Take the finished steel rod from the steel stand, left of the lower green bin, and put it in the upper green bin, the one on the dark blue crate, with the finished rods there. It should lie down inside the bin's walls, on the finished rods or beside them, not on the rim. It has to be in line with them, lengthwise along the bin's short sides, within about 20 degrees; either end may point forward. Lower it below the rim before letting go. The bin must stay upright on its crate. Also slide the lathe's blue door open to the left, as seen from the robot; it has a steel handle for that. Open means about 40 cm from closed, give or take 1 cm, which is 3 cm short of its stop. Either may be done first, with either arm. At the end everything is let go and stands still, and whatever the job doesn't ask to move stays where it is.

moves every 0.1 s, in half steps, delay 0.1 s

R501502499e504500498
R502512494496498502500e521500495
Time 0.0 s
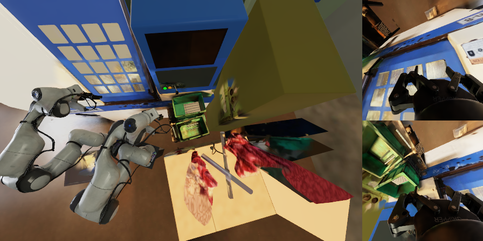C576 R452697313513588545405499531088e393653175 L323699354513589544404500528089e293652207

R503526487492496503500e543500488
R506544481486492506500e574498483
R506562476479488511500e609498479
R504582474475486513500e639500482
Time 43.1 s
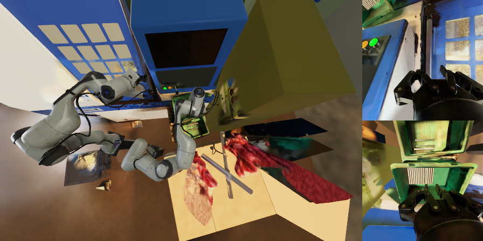C576 R524719337497599516402501481029e485675217 L431663376518563575402507518059e331629249

L502500504
hold
hold
hold
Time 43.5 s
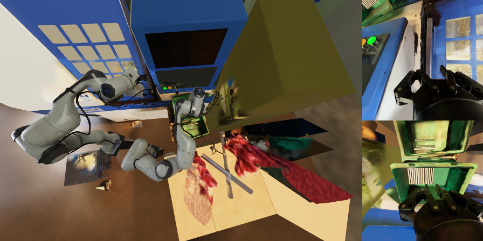C576 R524719337497599516402501481029e485675217 L431663377518564575402507517059e331629251

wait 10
L501506511501500499500
L506516524
L512526535501500499494
L519534541500502497494
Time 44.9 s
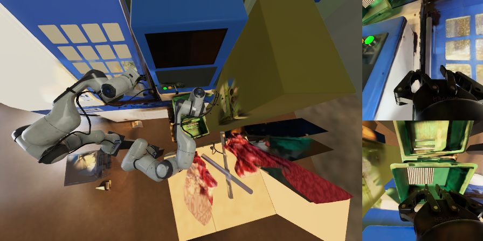C576 R524719337497599516402500481029e485675217 L431664379516563576401506516059e332629251

L525536544498504496490
L528534544497506495500
L526524534495508493483
L524512521495508493486
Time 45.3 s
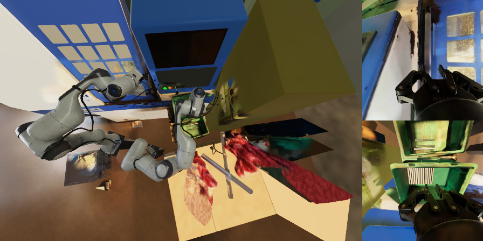C576 R524719337497599516402500481029e485675217 L431669384514562577401505514049e333629256

L522504511495508493487
L513502509498504496500
L510502506
L510502506
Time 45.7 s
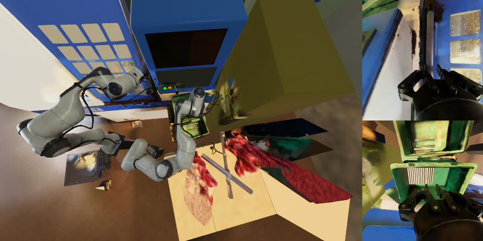C576 R524719337497599516402500481029e485675217 L433669385516563576401506516036e333629259

L512502505498504496500
L512502505498504496500
L512502505498504496500
L512502505498504496500
L512502505498504496500
L512502505498504496491
L510502504497504497491
L510502504497504497491
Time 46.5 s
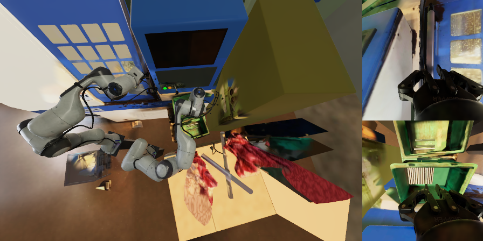C576 R524719337497599516402500481029e485675217 L433669385517563576402507516032e333629259

L502504504
L500504503
hold
hold
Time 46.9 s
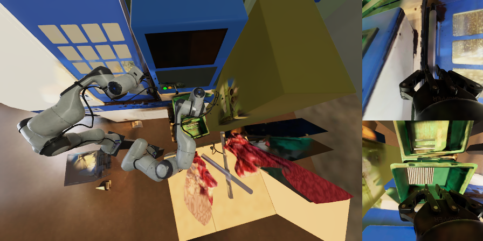C576 R524719337497599516402500481029e485675217 L434670386518563575402508517027e333628260

hold
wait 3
L500500500500502500474
L500500500500502500474
L500500500500502500474
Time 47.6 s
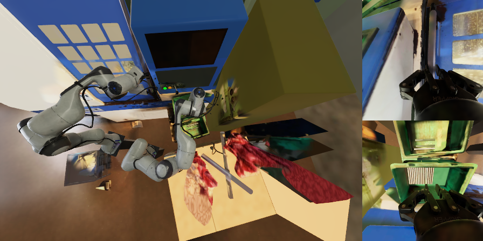C576 R524719337497599516402500481029e485675217 L434670386519563575402509517024e333628261

L497500500499500501477
L497500500499500501477
L497500500499500501476
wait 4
L472500499
L446500497
L416500495
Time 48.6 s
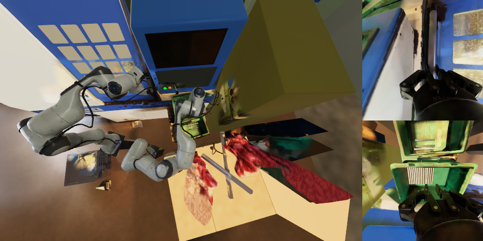C576 R524719337497599516402500481029e485675217 L434670386519563575402509518024e332628260

L389500492
L372500490503494503490
L352500489504488504490
L339500488506486505490
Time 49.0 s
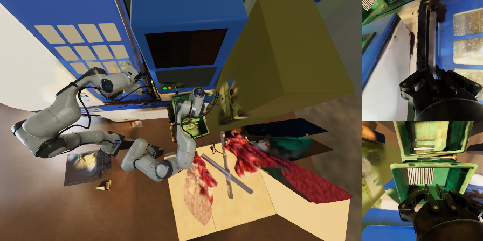C576 R524719337497599516402500481029e485675217 L428670385524565572403510523024e329628257

L332500487506486505490
L358502488504486504490
L385502491504486504490
L382502491503488503490
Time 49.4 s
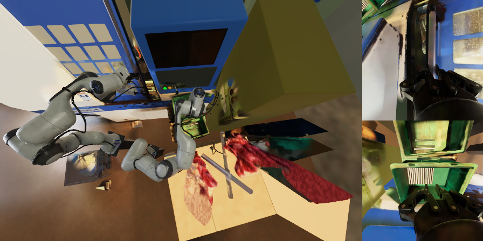C576 R524719337497599516402500481029e485675217 L413670384522564574403508522024e324628247

L378502490503490500490
L365502489501492499490
L379502489501492499490
L368502489501492499490
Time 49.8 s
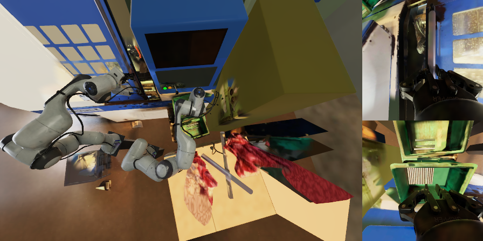C576 R524719337497599516402500481029e485675217 L405670384521564574403508521024e322629243

L360502488501490499490
L351502487501492499490
L370502489501492499490
L365502489501492499490
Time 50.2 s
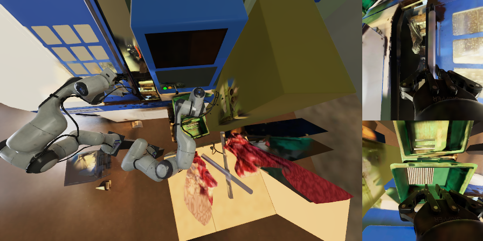C576 R524719337497599516402500481029e485675217 L394669383521564574403507521024e317630238

L360502488501492499490
L356502487501492499490
L376502489500492497490
L372502488500492497490
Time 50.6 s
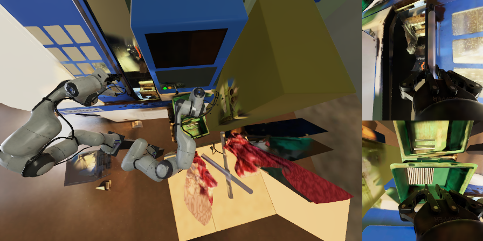C576 R524719337497599516402500481029e485675217 L382669382520564574402507521024e312632233

L366502488501492496490
L359502487501492496490
L379502489501492496490
L373502489501492496490
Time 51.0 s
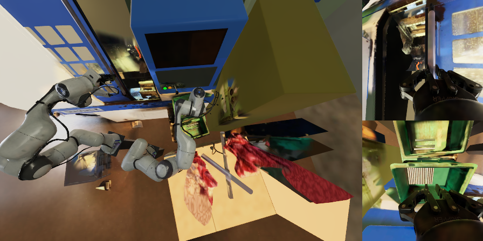C576 R524719337497599516402500481029e485675217 L368669381520564575402506520024e306634228

L369502488500494497490
L365502487498494496490
L385502488498494496490
L385502488500494494490
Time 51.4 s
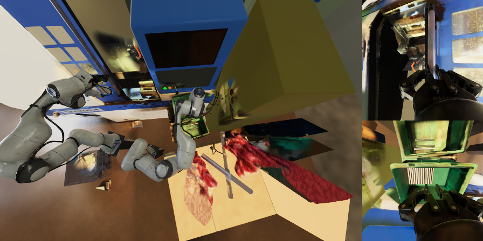C576 R524719337497599516402500481029e485675217 L358669380519564575402506520024e302637224

L392502489500494494490
L400502489500496494490
L410502490500496494490
L424502492501496493490
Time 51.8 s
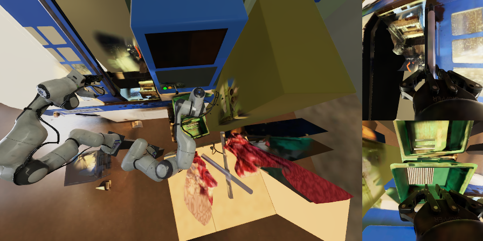C576 R524719337497599516402500481029e485675217 L346669379518564575402505519024e299639220

L434502492501496493490
L443502492501496493490
L450502493501496493490
L453502493501496493490
